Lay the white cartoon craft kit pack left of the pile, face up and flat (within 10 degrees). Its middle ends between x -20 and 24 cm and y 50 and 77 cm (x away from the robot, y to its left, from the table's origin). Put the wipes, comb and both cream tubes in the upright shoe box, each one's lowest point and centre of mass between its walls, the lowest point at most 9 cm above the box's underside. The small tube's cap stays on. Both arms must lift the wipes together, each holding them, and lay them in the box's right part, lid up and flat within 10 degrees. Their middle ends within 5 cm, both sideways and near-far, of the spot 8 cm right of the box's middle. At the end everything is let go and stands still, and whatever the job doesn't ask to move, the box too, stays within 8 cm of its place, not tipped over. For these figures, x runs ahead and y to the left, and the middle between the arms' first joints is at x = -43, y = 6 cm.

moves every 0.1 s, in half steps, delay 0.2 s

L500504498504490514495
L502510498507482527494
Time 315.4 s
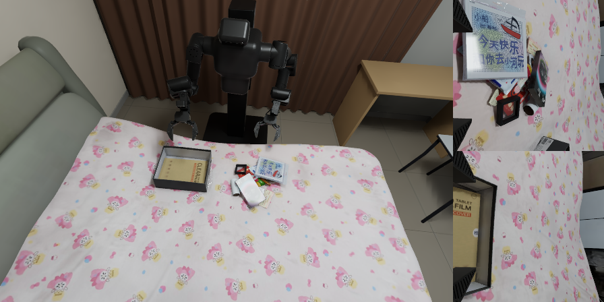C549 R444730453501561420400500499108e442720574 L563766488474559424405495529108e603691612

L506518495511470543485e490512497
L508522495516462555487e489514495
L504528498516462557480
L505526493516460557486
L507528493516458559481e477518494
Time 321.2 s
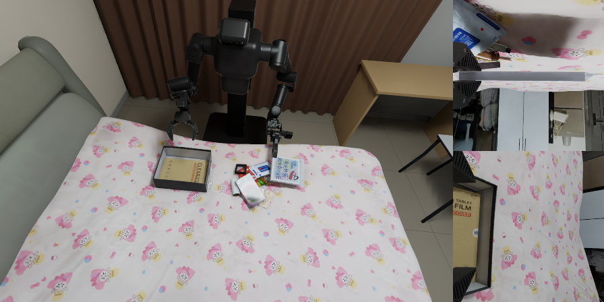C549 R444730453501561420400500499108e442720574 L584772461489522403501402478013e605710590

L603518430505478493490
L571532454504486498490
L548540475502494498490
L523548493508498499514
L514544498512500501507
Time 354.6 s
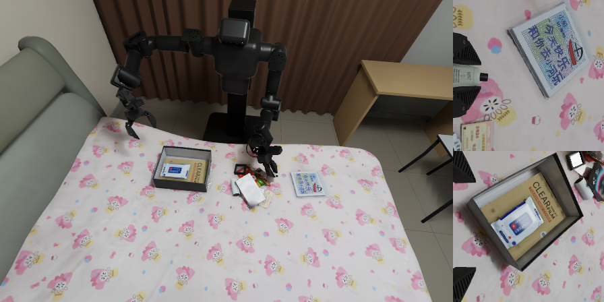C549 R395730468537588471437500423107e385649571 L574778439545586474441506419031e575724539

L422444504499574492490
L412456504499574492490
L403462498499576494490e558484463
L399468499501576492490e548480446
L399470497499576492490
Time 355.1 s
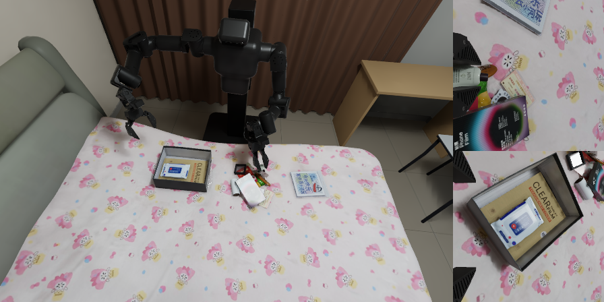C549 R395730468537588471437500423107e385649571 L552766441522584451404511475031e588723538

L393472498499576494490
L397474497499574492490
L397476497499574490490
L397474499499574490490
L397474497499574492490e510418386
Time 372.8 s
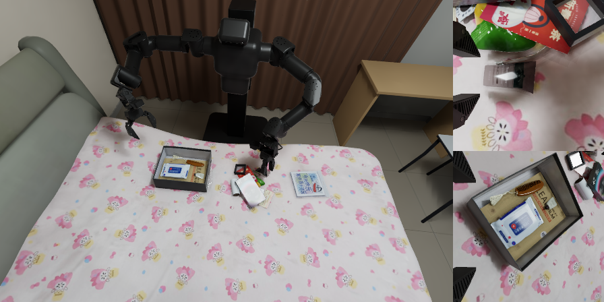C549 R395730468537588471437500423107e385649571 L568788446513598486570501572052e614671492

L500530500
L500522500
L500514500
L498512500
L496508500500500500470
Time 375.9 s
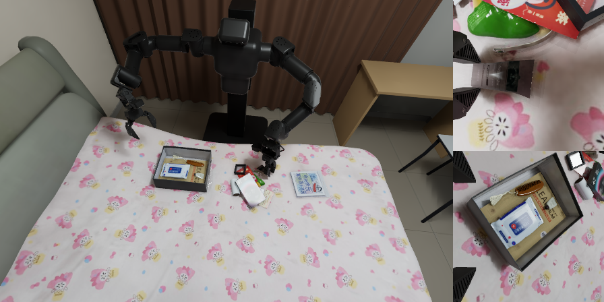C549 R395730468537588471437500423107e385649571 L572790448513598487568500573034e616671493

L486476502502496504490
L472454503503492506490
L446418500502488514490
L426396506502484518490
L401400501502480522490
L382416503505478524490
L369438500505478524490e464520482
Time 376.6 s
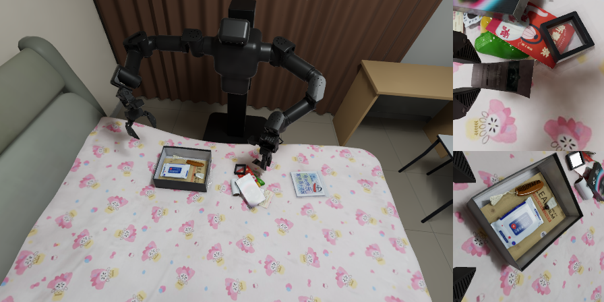C549 R395730468537588471437500423107e385649571 L559772449504600492558505582034e617668493

L361454499503478524490e449534479
L358466505507476525490
L358464503507476525490
L363464497505476524490
L363466499505476524490
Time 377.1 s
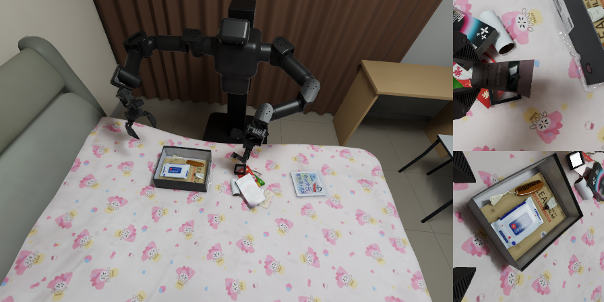C549 R395730468537588471437500423107e385649571 L524759450484599495536511593034e605672488

L361474501504478522490
L359480501506480519490
L360492503506482517490
L362502503506482515490e391548514
L380532505505486513490e398548523
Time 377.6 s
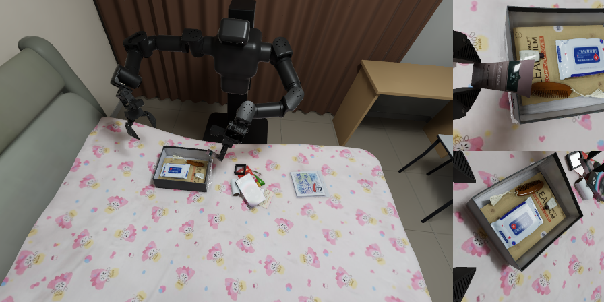C549 R395730468537588471437500423107e385649571 L488753449467594493516512598034e583681486

L394558507505490511490
L438586501504494504490
L464598500
L488596497
L488582501
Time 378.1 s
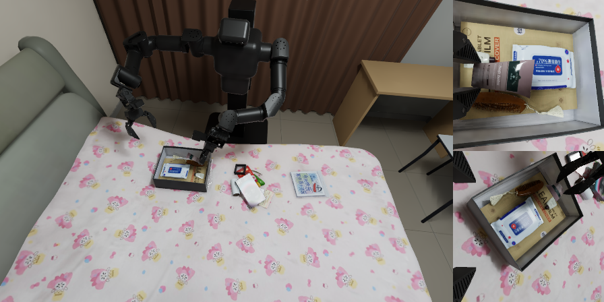C549 R395730468537588471437500423107e385649571 L465768449461592493508511599034e562690491

L488560499
L492544501
L496522500500498500514
L503506492498500498509
L498498498500500500506
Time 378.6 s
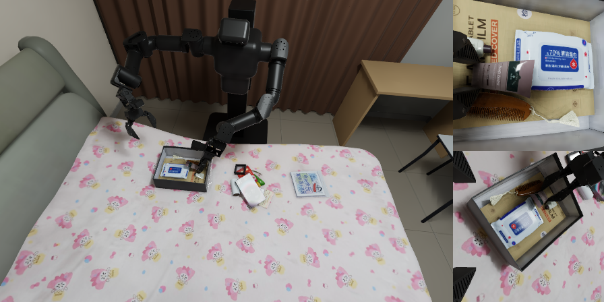C549 R395730468537588471437500423107e385649571 L463782450461592493507510599038e555692494

hold
hold
hold
hold
hold
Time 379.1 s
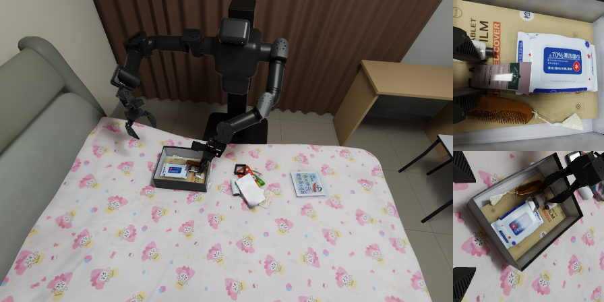C549 R395730468537588471437500423107e385649571 L463782450461592493507510599042e554690493

hold
hold
hold
L506478501
L512458501
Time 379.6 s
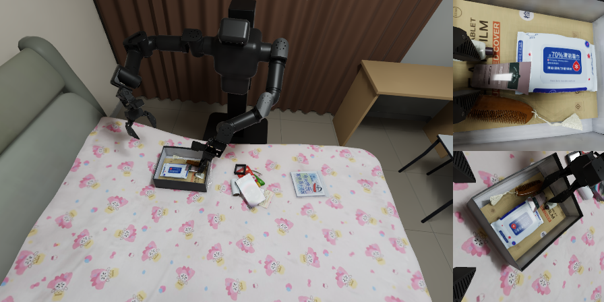C549 R395730468537588471437500423107e385649571 L463782450461592493507510599042e557689492

L522420500
L529392505
L545384505
L562390511
L578410512
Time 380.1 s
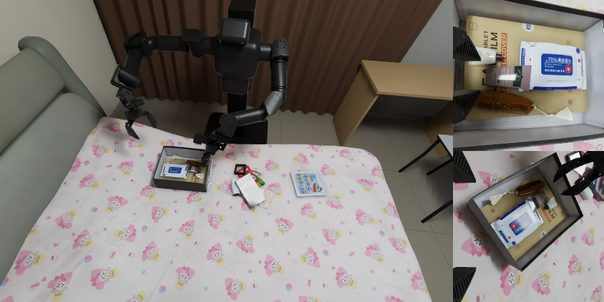C549 R395730468537588471437500423107e385649571 L470763451461592494506510599042e568685487

L576424514
L562448511
L543462509
L523480508
L508494501
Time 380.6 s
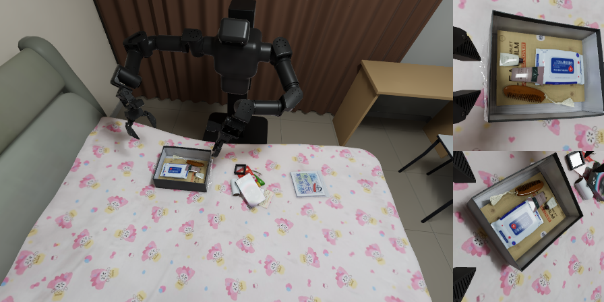C549 R395730468537588471437500423107e385649571 L488746453461592493507510599042e586679484

hold
hold
hold
hold
hold
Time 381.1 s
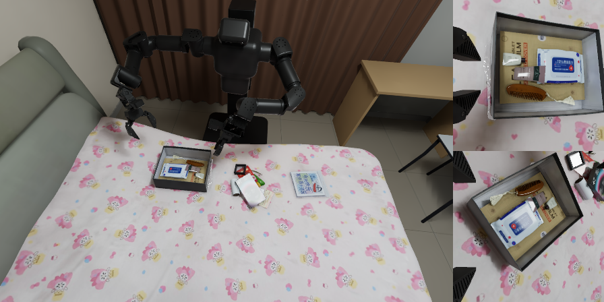C549 R395730468537588471437500423107e385649571 L488745453461592493507510599042e588678485

hold
hold
hold
hold
hold
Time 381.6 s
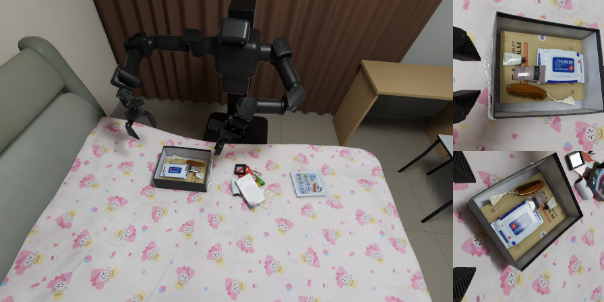C549 R395730468537588471437500423107e385649571 L489745454461592493507510599042e588678485

hold
hold
hold
hold
hold
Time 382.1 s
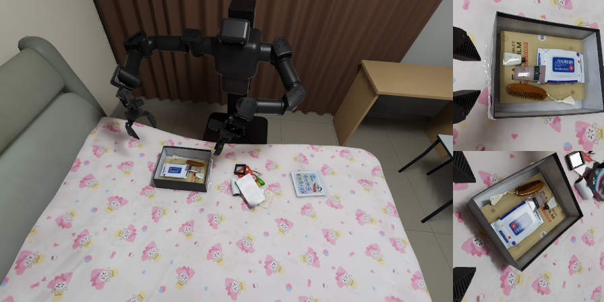C549 R395730468537588471437500423107e385649571 L489745454461592493507510599042e588678485

done
